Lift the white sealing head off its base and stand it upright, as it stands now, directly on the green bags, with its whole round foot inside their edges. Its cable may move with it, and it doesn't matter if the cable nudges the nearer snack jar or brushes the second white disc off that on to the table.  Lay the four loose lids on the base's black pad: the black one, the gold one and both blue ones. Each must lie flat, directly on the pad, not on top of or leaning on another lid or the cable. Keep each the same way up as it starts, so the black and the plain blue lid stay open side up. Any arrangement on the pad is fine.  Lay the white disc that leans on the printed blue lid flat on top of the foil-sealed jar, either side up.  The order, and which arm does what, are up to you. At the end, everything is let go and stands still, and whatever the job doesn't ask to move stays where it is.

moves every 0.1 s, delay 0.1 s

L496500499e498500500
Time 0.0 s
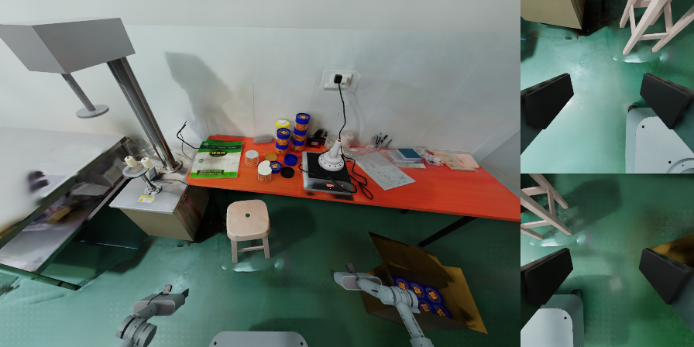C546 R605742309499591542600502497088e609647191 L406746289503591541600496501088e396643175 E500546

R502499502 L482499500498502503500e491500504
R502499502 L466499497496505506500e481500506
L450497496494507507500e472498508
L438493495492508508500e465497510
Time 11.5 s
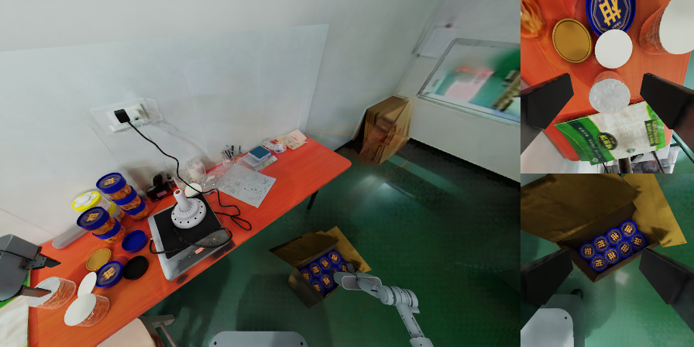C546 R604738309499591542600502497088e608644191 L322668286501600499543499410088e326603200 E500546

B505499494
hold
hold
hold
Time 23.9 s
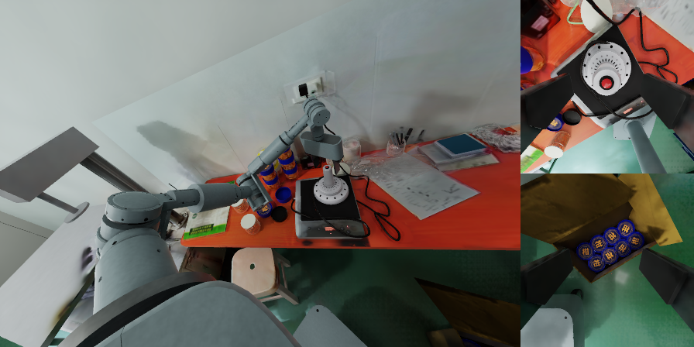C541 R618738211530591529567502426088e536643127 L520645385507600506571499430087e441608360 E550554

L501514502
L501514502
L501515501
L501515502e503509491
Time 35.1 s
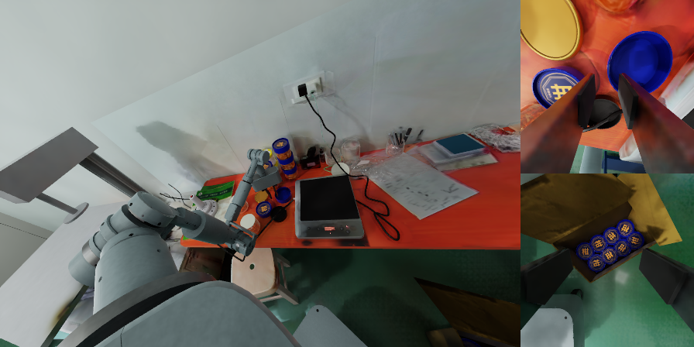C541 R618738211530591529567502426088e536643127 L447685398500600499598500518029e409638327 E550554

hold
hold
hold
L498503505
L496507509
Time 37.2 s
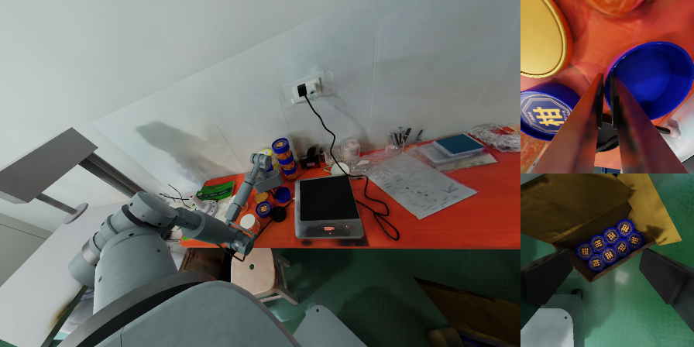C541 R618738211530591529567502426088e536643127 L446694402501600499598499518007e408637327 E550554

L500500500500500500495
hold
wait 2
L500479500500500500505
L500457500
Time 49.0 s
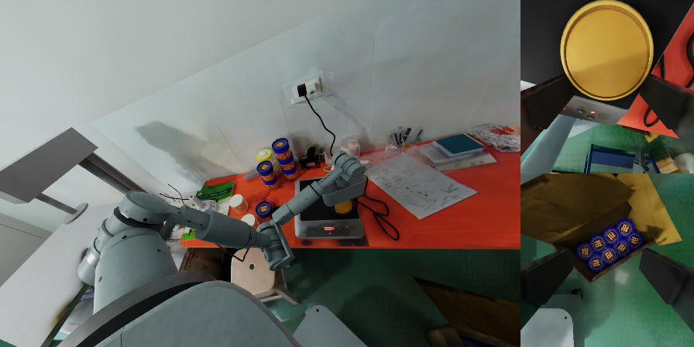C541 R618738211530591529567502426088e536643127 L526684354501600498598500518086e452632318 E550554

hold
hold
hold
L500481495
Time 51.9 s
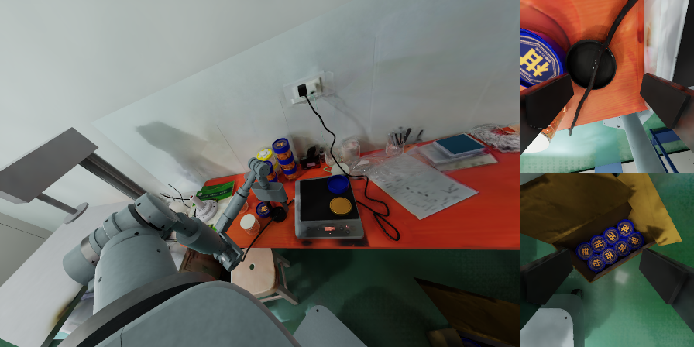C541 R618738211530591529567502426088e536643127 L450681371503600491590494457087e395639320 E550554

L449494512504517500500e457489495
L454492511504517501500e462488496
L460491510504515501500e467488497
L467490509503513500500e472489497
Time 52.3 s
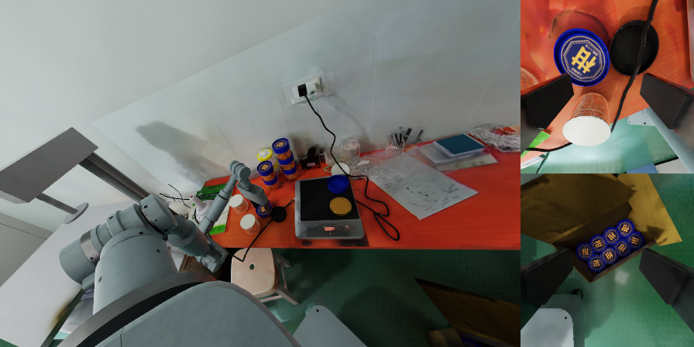C541 R618738211530591529567502426088e536643127 L430678376502600496576496435087e378635318 E550554

L475491507502511500500e478490498
L482493505502508501500e484492499
L489496502502504501500e491496499
L496498501e496498499
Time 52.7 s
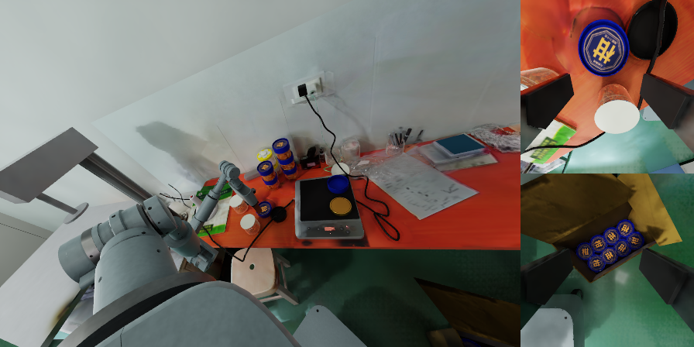C541 R618738211530591529567502426088e536643127 L420675379501600499566499425087e369631318 E550554

hold
hold
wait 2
L500506499
L499512499500498500500
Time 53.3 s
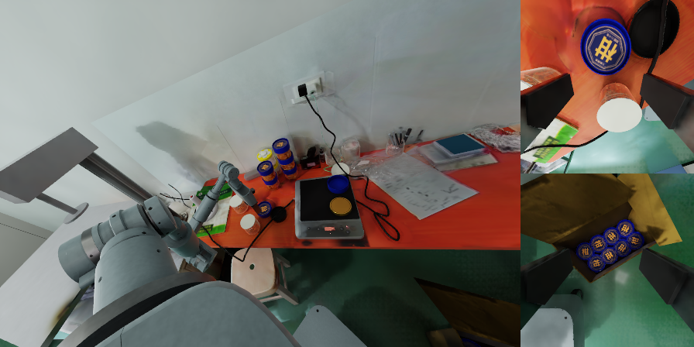C541 R618738211530591529567502426088e536643127 L420675379501600500565499424087e369631317 E550554

L499514498499497500500
L499515497499497500500
L499511498e506506491
L499511498500498500500e507507490
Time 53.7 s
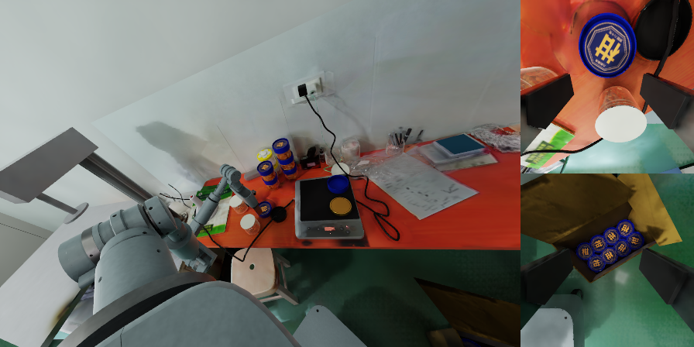C541 R618738211530591529567502426088e536643127 L419680379501600500568499426087e369632315 E550554

L501513498500497500500
L500514498
L499514498500498500500
L499511498
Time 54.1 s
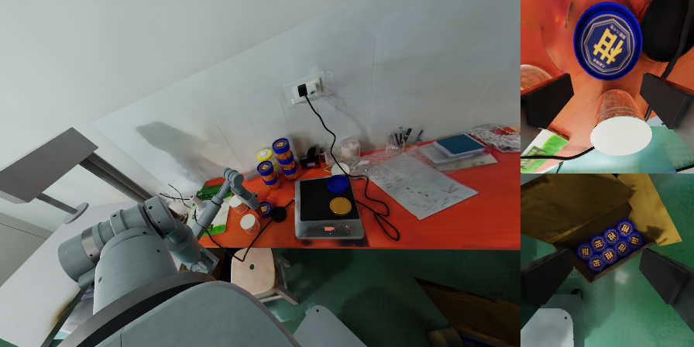C541 R618738211530591529567502426088e536643127 L419684379501600500570500428087e370633312 E550554

L500511499
L500513500e507505493
L499514499e508506492
L501514499
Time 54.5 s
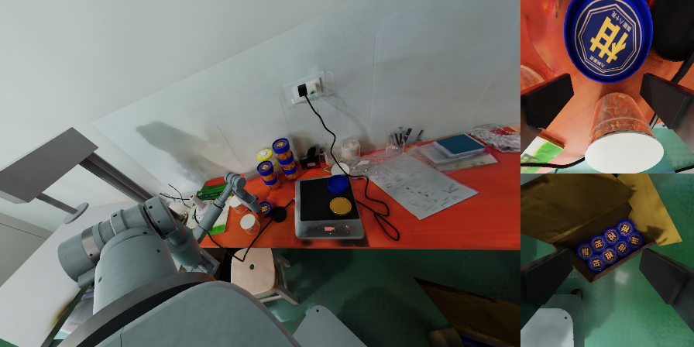C541 R618738211530591529567502426088e536643127 L419691378500600500571500429087e371635309 E550554

L500515499
L500509499
L502503502
L504501505
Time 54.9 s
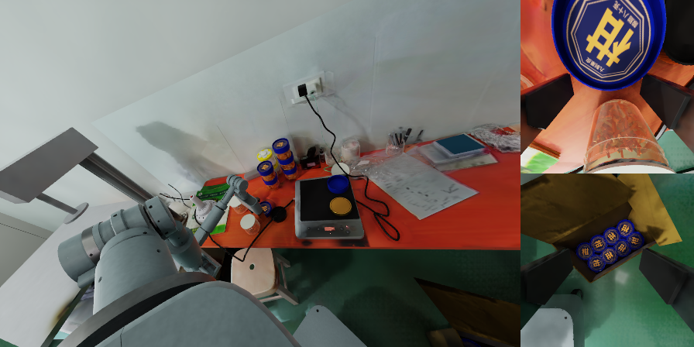C541 R618738211530591529567502426088e536643127 L419695378501600500571500430087e373636307 E550554

L505502505
L506502505e510504503
L505501506e511504503
L506501506
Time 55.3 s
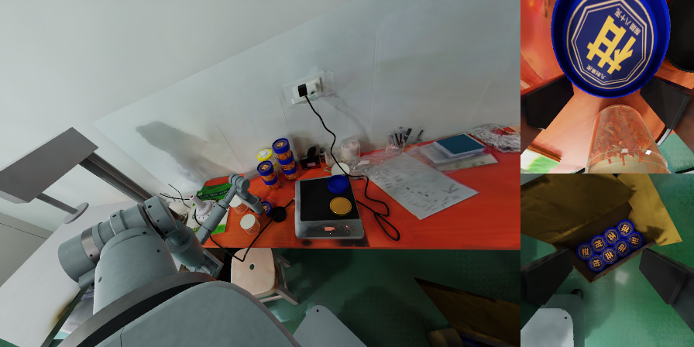C541 R618738211530591529567502426088e536643127 L421696380500600500571500429087e375636308 E550554

L504501503
hold
L500500500500499500495
L500500500500499500495
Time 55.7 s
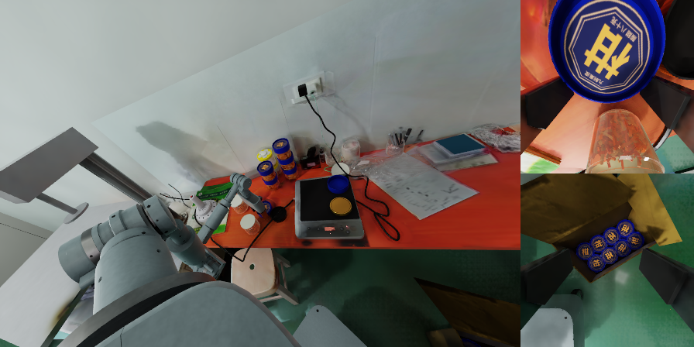C541 R618738211530591529567502426088e536643127 L422696381500600500571500430087e376637309 E550554

L500500500500500500495
L500500500500500500495
L500500500500500500495
L500478500500500500507
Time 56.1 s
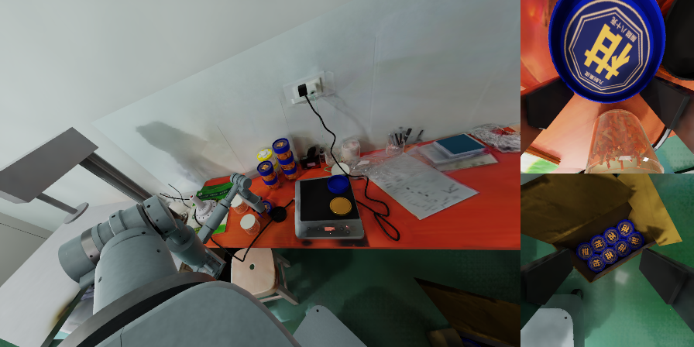C541 R618738211530591529567502426088e536643127 L422696381500600500571500430087e377637310 E550554

L500457500
L520458505
L538467508
L546469508
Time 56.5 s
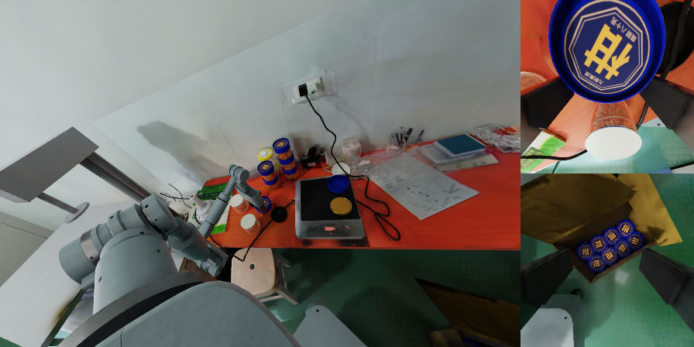C541 R618738211530591529567502426088e536643127 L427683381500600499572499430087e381636315 E550554

L546469508
L527482506e527501516
L509494503e512501503
hold
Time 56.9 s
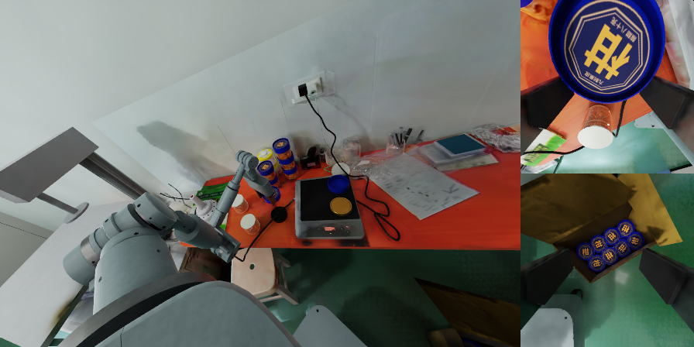C541 R618738211530591529567502426088e536643127 L441673384501600500571500430087e392636325 E550554

hold
hold
L511504503499499499500e509501503
L540512508498498498500e531501510
L575517513497498498500e557499519
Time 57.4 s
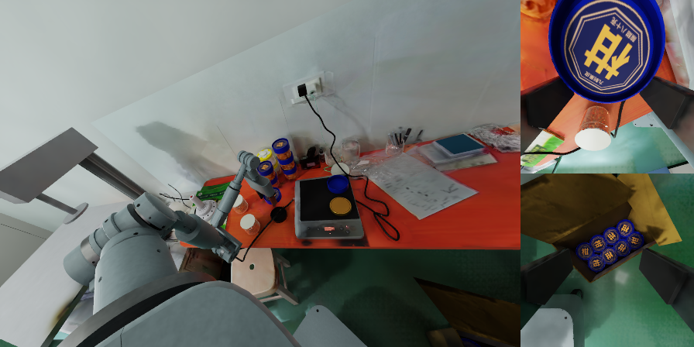C541 R618738211530591529567502426088e536643127 L444675384501600499572499431087e397636326 E550554

L600514514e575492525
L608505513501502500500e579485525
L593496510503503501500e569481520
L561493506503502501500e545485513
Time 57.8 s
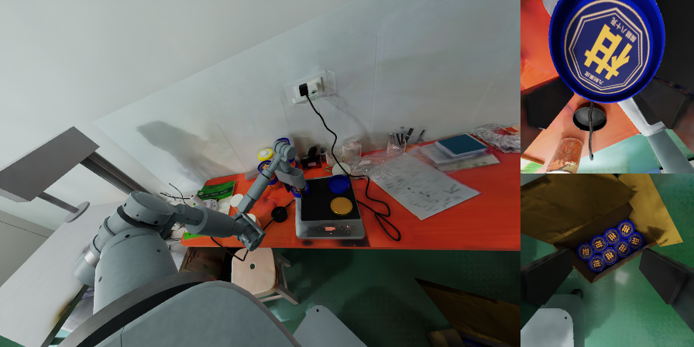C541 R618738211530591529567502425088e536643127 L483680389501600498572497431087e423634334 E550554

L525495502e519493506
L506498501
hold
hold
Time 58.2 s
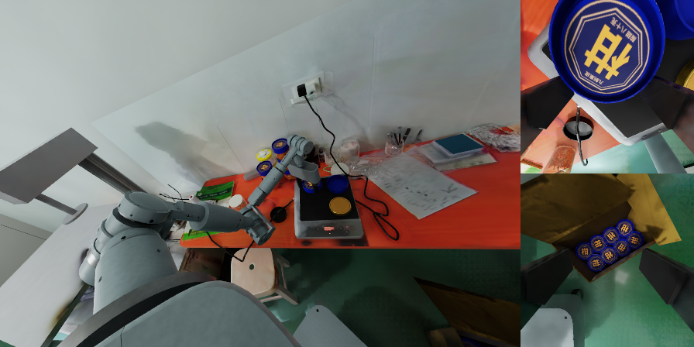C541 R618738211530591529567502426088e536643127 L495678390501600500571499430087e433630337 E550554

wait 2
L499506500
L499512500
L498514500
L498509500
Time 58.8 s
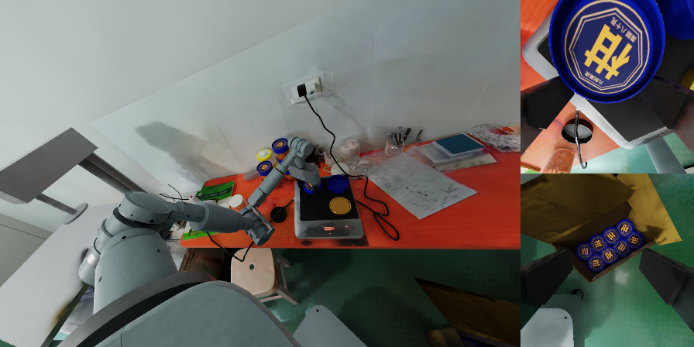C541 R618738211530591529567502426088e536643127 L495681391501600500571499430087e432631336 E550554

L499503500500500500514
hold
hold
hold
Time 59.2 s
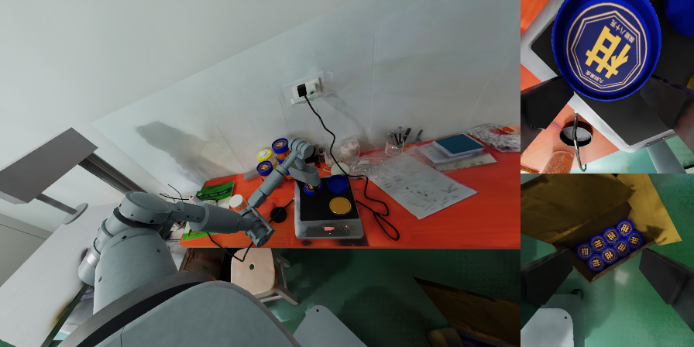C541 R618738211530591529567502426088e536643127 L495682390501600500571499430087e432631336 E550554

hold
L496482496
L493464493
L485468495500500500495
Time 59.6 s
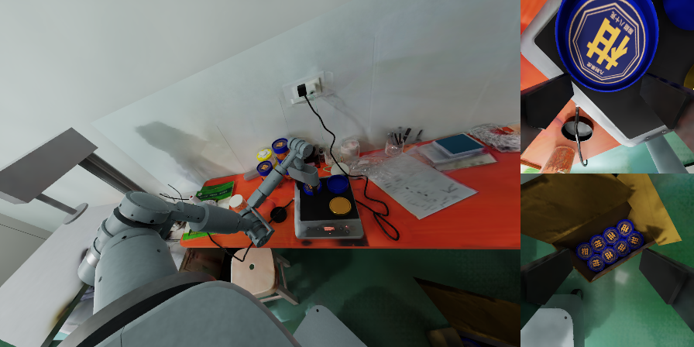C541 R618738211530591529567502426088e536643127 L493678389500600499571499430087e431631336 E550554

L478478497500500500495
L485489500500500500495
L495497500500500500495
L500500500500500500495
